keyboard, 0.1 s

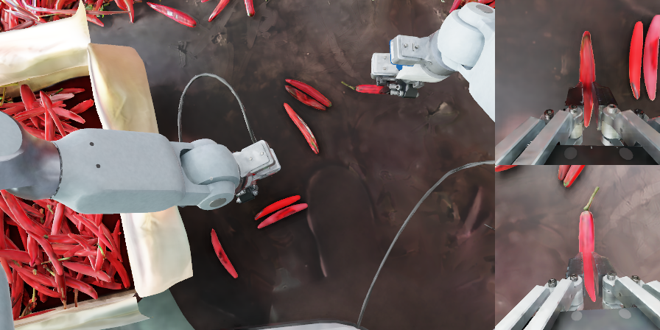R 268 1185 337, -25 97 1, 1 0 100, 11. L 8 1191 157, 23 97 11, 41 1 -91, 9. Camera 1242, 0 99 15, 100 0 0

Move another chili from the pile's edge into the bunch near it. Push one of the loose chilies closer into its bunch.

R> a11 w2 e1 x5 L> d1 r1 s2 x3
